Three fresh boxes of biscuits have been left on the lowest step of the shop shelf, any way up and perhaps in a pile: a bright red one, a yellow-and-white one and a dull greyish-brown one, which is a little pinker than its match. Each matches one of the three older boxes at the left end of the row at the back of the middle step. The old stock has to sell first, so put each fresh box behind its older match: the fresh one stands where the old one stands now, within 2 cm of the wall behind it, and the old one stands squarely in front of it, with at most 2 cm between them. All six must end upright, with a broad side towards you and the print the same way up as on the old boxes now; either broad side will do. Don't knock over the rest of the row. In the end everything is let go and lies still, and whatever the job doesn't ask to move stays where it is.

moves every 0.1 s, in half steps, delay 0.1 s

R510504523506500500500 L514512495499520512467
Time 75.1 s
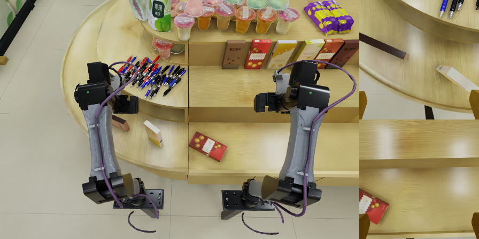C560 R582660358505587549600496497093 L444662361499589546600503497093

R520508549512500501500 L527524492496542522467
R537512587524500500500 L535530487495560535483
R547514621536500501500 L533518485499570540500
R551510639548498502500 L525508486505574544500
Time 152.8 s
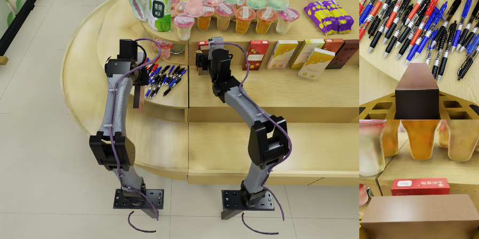C560 R530655428491515598600501509078 L458666397500582557600502497022

R486578529481498493490
R488604525475498492490
R491600519477498492490
R493588513479498492490
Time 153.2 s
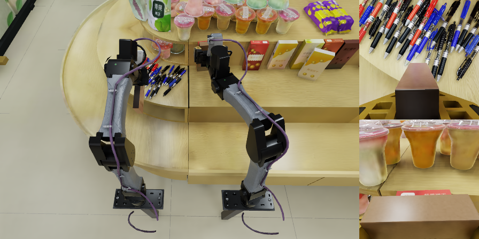C560 R529654430491515599600501509078 L458665397501582557600502497022

R495580508479498494490
R495580508479498494490
R495580508479498494490
R497580510479498494490
R497580510479498494517
R497574508481498493517
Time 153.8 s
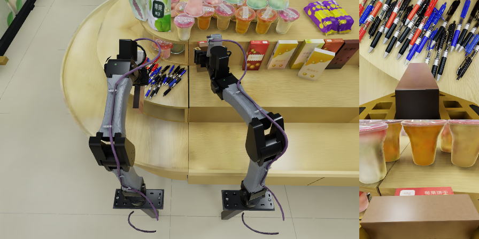C560 R528656431491516598600501509078 L458665397501582557600502497022

R498564504484498495514
R498562504484498495500
R498562504484498495500
R498562504484498495500
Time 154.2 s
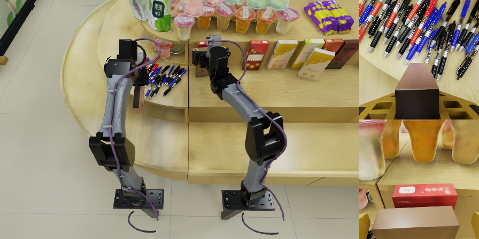C560 R528657431491517598600501509093 L458665397501582557600502497022

R498562504484498495500
R498562504484498495500
R498532504486498495500
R500498502488500495500
R500448500492500497500
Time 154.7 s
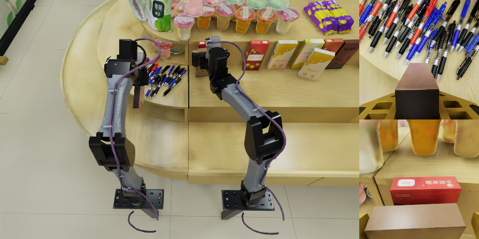C560 R528661432491521597600499509093 L458665397501582557600502497022

R502398502
R505398486
R510434467
R519482434497496490500
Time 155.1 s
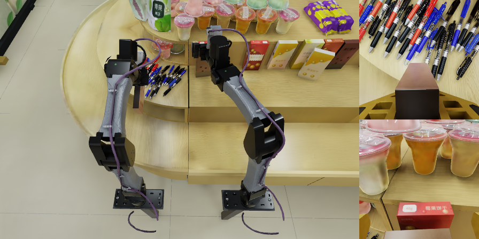C560 R528649432491520597600500509093 L458665397501582557600502497022

R525482404505492484500
R515470383522486474500
R497448382540480469500
R466448392555472460500
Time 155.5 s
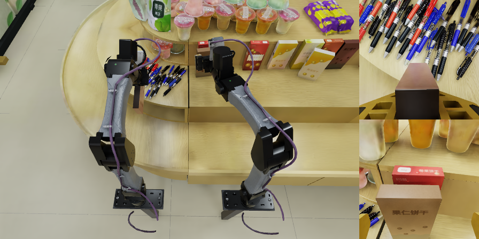C560 R532656419491527596599491512093 L458665397501582557600502497022

R444458402563468453500
R435466413568468449500
R436462419570468447500
R442452420574468448500
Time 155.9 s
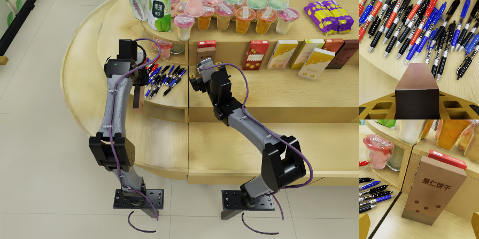C560 R523663405479515597590465525093 L458665397501582557600502497022

R446442420578468450500
R446440418578466450500
R443442416578466450500
R441446416576466450500
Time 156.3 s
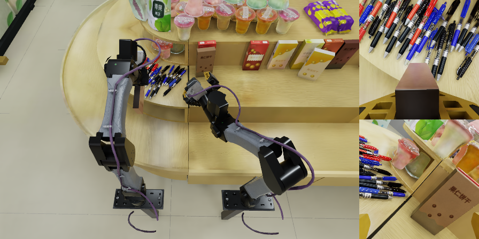C560 R514669395463501593571435529093 L458665397501582557600502497022

R437452417576466450500
R432460421574464450500
R424472426572464448500
R413488436568466447500
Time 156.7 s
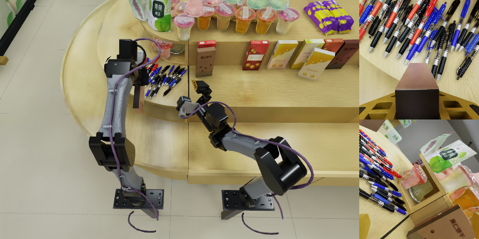C560 R504668385445488583547413518093 L458665397501582557600502497022

R405502443566468445500
R398508448564468443500
R392502452566468445500
R392488458563470453500
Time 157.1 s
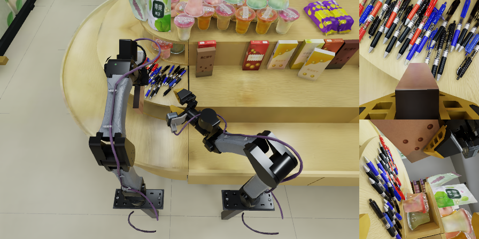C560 R489674378428489568517402502093 L458665397501582557600502497022

R397482464559472459500
R415488470548480466500
R430496477536484471500
R457498485525490480500
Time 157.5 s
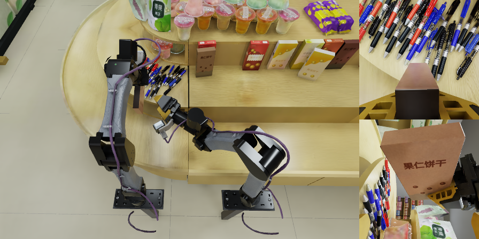C560 R474674373417490555499402480093 L458665397501582557600502497022

R477494494517494489500
R490492497512496493500
R492488499508498497500
R492488499506498498500
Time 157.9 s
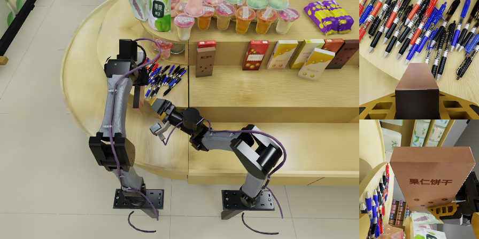C560 R471675371415492552494404474093 L458665397501582557600502497022

R492486499506498500500
R492486499506498500500
R492484499506498500500
R492484499506498500500
R492484499506498500500
R492484499506498500500
R492484499506498500500
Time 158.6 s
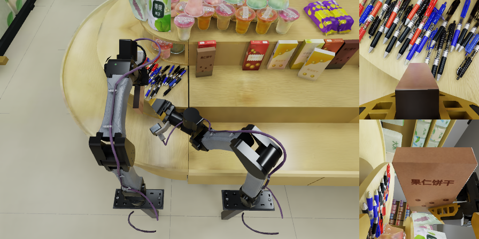C560 R471676371415492552493404474093 L458665397501582557600502497022

R494486498506498502500
R496492498
R498496498
R498496498
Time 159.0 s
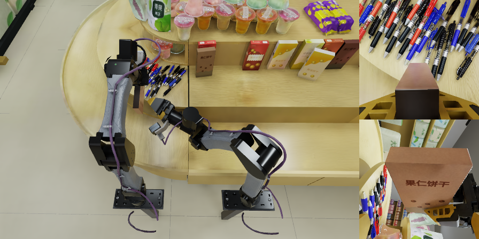C560 R470674371415491551493404472093 L458665397501582557600502497022

R498496498
R498496498
R498496498
R498496498
R498496498
R498496498
R500496498
R500494500
R500494500
R500490500502500506500 L514500501500504500490
R502486502503502510500 L526500500500506500490
R502484500503502510500 L534502499500508500490
R502482500503502510500 L536500497500510500490
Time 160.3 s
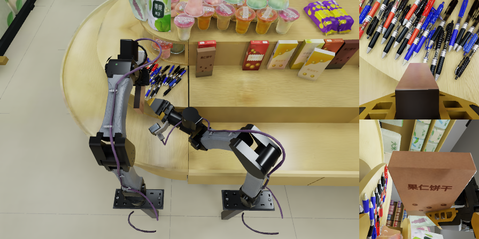C560 R469675371414491551493404472093 L460665397502582557600502495022

R504482500503502508500 L522502498
R504484502501502508500 L510502499
R504486502501502508500 L504500500
R504486502500502506500 L504500500
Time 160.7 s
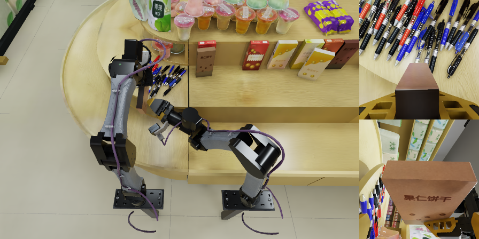C560 R469674371414490551494404471093 L463665396503582557600502492022

R504486502500502506500 L504502500
R504486502500502506500 L504500500
R504486502500502506500 L504502500
R504486502500502506500 L504502500
R504486502500502506500 L504500500
R504488502500502506500 L504500500
R504490502 L504502500
R504492502 L504502500
R504494502 L504502500
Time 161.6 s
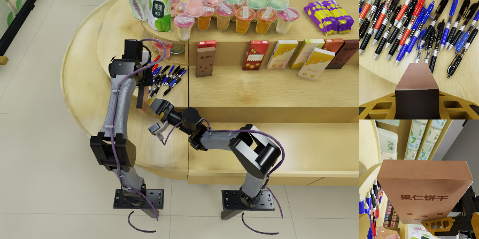C560 R469673371414489550495405471093 L463665396503582557600502492022

R504494502 L504502500
R504496502 L504500500
R504496502 L504500500
R504498502 L504502500
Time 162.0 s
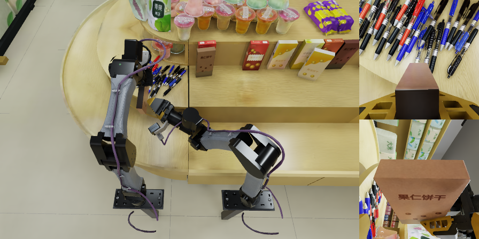C560 R469673371414488550496404471093 L463665396503582557600502492022

R504498502 L504502500
R504498502 L504502500
R502498502
R502498502
R502498502
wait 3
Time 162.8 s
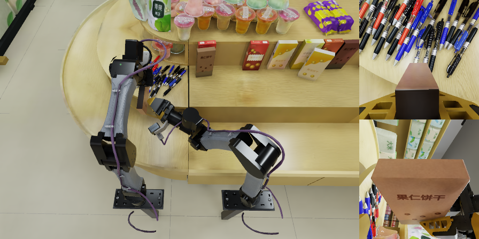C560 R469673371415488551496404471093 L463666396504582556600502491022

hold
hold
hold
L520498498500506500490
R500500500 L540500495500512500490
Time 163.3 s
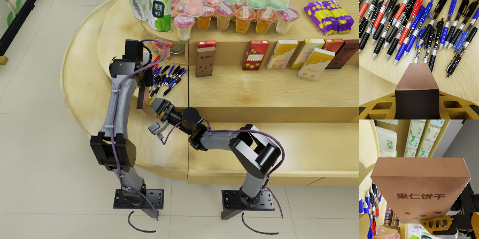C560 R469673371415488551496404471093 L464666396504582556600502491022

L552500494500514500490
L554500492500514500490
L542500493500512500490
L536500493500510500490
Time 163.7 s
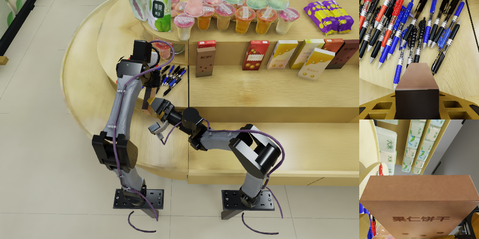C560 R469673371415488551496404471093 L472666395508583556599502483022

L526500496500506500490
L520500496500506500490
L510500499
hold
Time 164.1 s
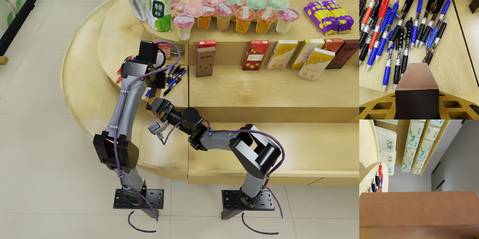C560 R469673371415488551496404471093 L477666394511583555598502478022

R500502500500500500460
R500502500500500500460
R500498500500500500474
R500498500500500500475
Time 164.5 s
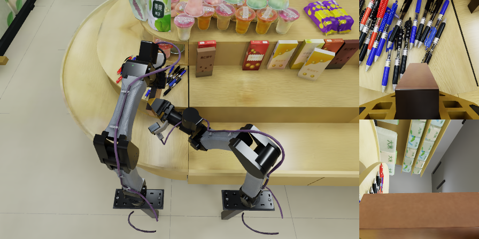C560 R469673371415488551496404471078 L477666394511583555597501478022

R500498500500500500475
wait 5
L498500500500498500540
L498500500500498500540
L498500500500498500531
hold
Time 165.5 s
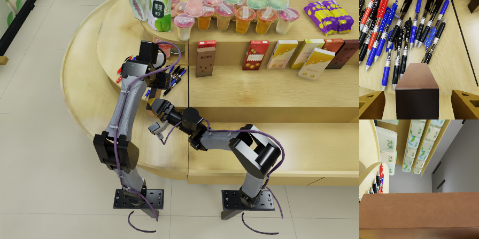C560 R469673371415488551496404472078 L477666394511583555597501478059

hold
hold
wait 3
L498492496500500500533
L497486492500500500533
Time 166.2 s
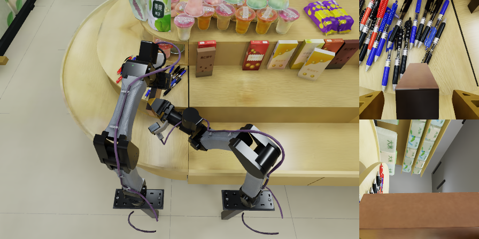C560 R469673371415488551496404472078 L477666394511583555597501478075

L495472482500500500518
L492456473
L489436457
L486426443
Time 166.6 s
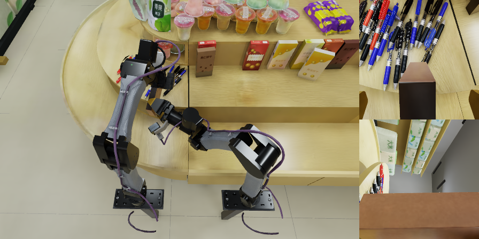C560 R469673371415488551496404472078 L477662393512582556597501478092

R521502486 L481428437496498500500
R544504473500500502490 L475434436494496500500
R574494476493506511490 L446458450492486501500
R595480485486510521490 L419482466492478503500
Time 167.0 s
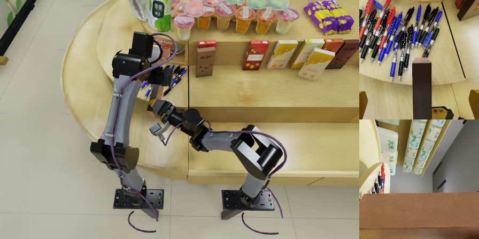C560 R472674369415489552495404473078 L475650387512580559598502478092

R615458515477518538490 L376502479490462501500
R636444542468526551490 L354502485492454501500
R641446555460532559490 L360498483494454500500
R639452558455534564490 L378496477496460500500
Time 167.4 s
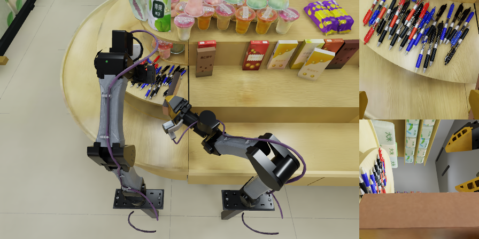C560 R488668372423484561508402484078 L456649387500582558600501498092

R629462554453532566490 L410494479498472500500
R627470555451532568490 L426494480498478500500
R623482557447532566490 L457494483498488500500
R619492557443532565490 L479492486498494500500
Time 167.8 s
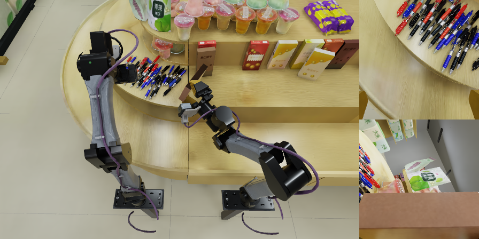C560 R508659381442475578538407499078 L441650386491582556599501514092

R617492559443532565490 L493494488
R615484559445532564490 L495496490
R615476559445534566490 L495498490
R615480557445534566490 L495498490
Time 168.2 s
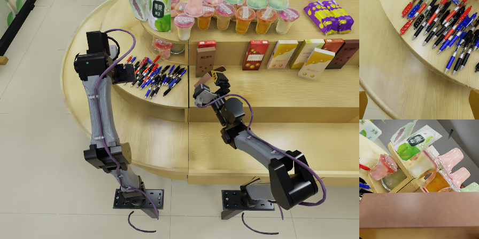C560 R525655390463482591565425511078 L440649385490582557599501515092

R615492563443534567490 L495498490
R613504568443534565490 L495500490
R609522584441532565490 L495500490
R598540599439532565490 L495500490
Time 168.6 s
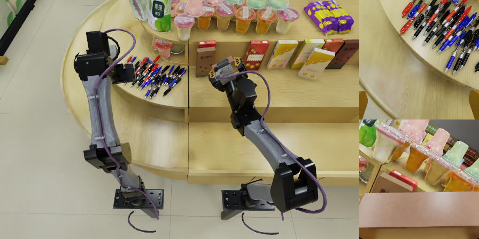C560 R543645400485494599588453511078 L440649385490582557599501515092

R586572624435530563490 L495500490
R576592635432528561490 L495500490
R558594626442524553490 L495500492
R539588611453518544490 L496500494
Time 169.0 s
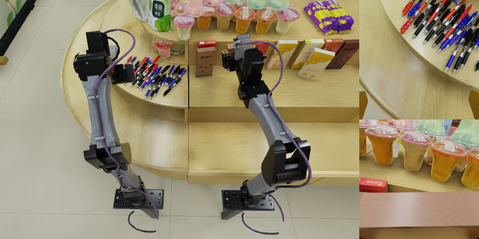C560 R557646420500515599599484503078 L440649384490582556599501515092

R518580583466510529490
R511566569477506518490
R507554542485502509490
R510540525490500505490
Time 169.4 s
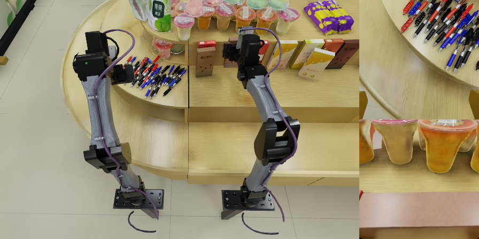C560 R559653433503529596600498498078 L439649384490583556599501516092

R509532513492500503490
R509526511
R507526512
R507524512
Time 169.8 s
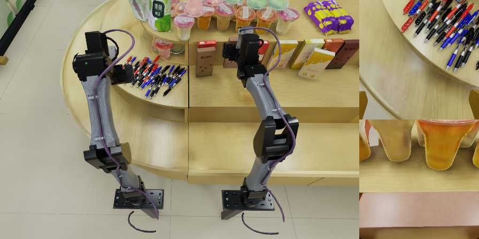C560 R560654434503531595600499497078 L439649384490583555599501516092

R507524512
R507524512
R507524512
R507524512
R505522512
R503522512
R503522512
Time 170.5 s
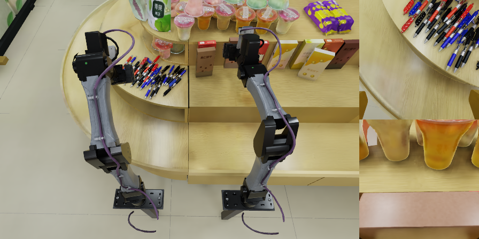C560 R560655434504531595600499497078 L439649384490583556599501516092

R503522512
R503522510
R501518508
R500512504
R498506502
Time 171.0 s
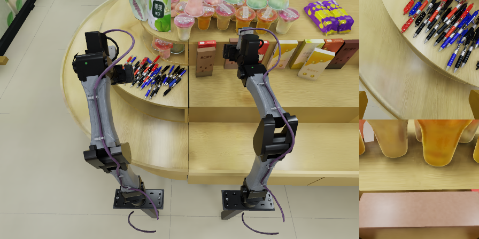C560 R561657435504533594600499496078 L439649384490583556599501516092

R498504502
R498504502
R498504502
R498504502
R498504502
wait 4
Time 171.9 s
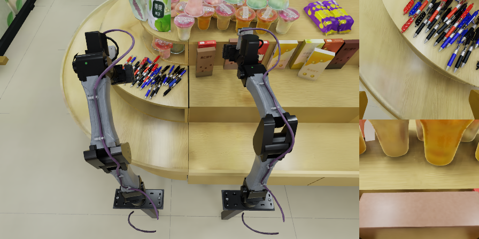C560 R560657435503533594600499497078 L439649384490583556599501516092

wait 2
R504502522504500500490
R505506544506502500490
R502520558
R498526558504500500490
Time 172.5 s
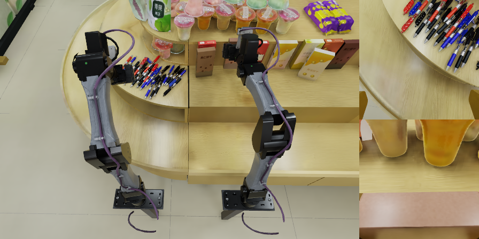C560 R561660439503533594600499497078 L439649384490583556599501516092

R497528540502500500490
R498522524500500500490
R499512510
R500508506502500500490
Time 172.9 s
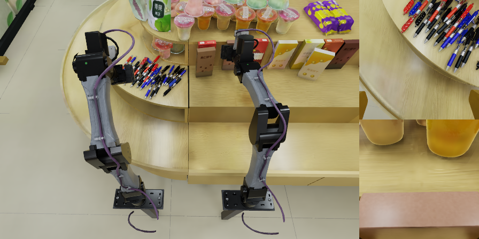C560 R561667444503537593600499497078 L439649384490583556599501516092

R500508506
R500508506
R498508506
R496508504
R496508504502500500517
R496508504502500500517
R496508504502500500514
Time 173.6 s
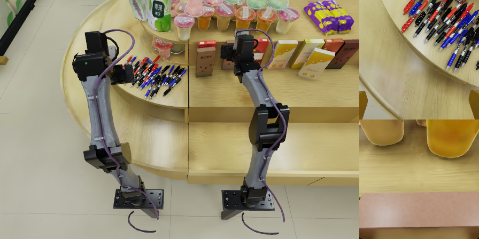C560 R560667445503536593600499497086 L439649384490583556599501516092

R496512504
R496512504
R498512502
R498512502
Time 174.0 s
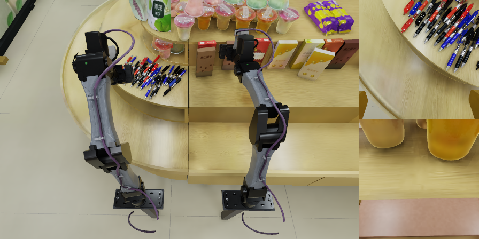C560 R560667445503536593600499497093 L439649384490583556599501516092

R498512502
R498494496
R497476490
R499444486
R499414484
R499400482
R498414478494500498500
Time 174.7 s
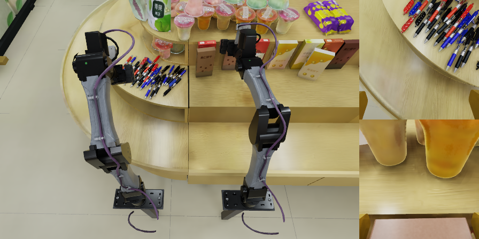C560 R560656445503532595600500497093 L439649384490583556599501516092

R500468454486500497500
R501514434480500498500
R500542398478498498500
R501514361488496497500
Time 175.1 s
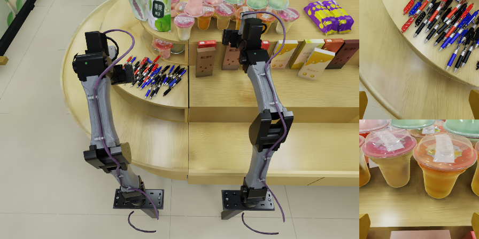C560 R561650439503535594600499497093 L439649384490583556599501516092

R491476358504494498500
R481452377516492501500
R454470419522490500500
R426506451518488499500
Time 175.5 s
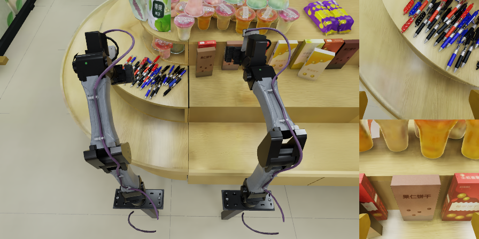C560 R561650422502536593600499498093 L439649384490583556599501516092

R396544476516486499500
R385556487516488499500
R399544490520494500500
R413526495522498502500
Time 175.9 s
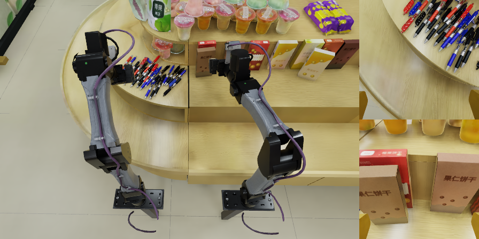C560 R543661418491534594600499510093 L439649384490583556599501516092

R444522500520504502500
R464534503514506501500
R486530501508508499500
R498520498504506500500
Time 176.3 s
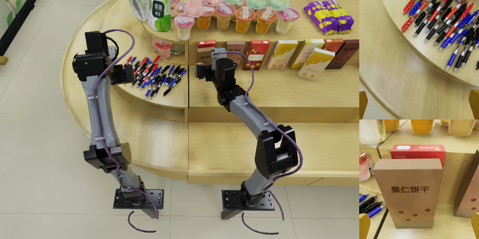C560 R532665418488526596599499513093 L439649384490583556599501516092

R504506496504506500500
R504506494
R504512494
R503514492
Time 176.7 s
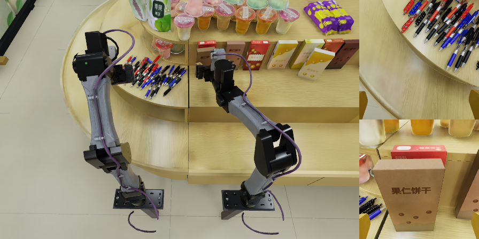C560 R532665418489524597599499512093 L439649384490583556599501516092

R503516492
R503516492
R501518492
R503518492
R503518492
R501518492
R501518492
R501518492
R503518492
R501518492
R501514492
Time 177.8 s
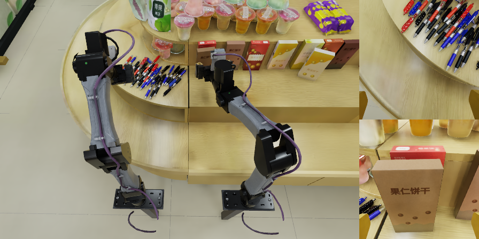C560 R532665418490523597599499511093 L439649384490583555599501516092

R499510492
R499508492
R500508494
R500508494
R500508494
R500508494
R499508492
R500508494
R502504494
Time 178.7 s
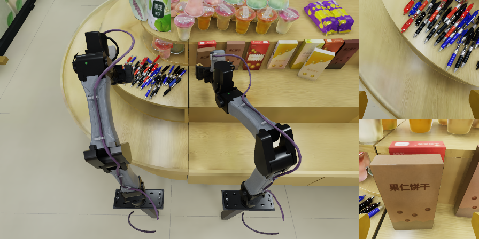C560 R532666418490524597599498510093 L439649384490583555599501516092

R502498496
R502498496
R490498521
R479496546
R473496562502500502500
R473486564506500502500
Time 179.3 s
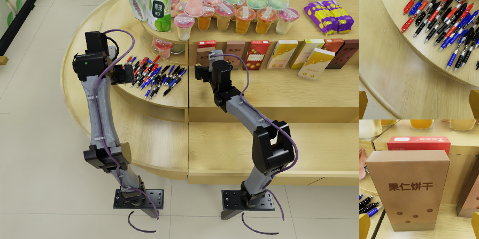C560 R531669422491525596599498510093 L439649384490583555599501516092

R478482552506500504500
R480476548508500503500
R485476539508500503500
R488478531506500502500
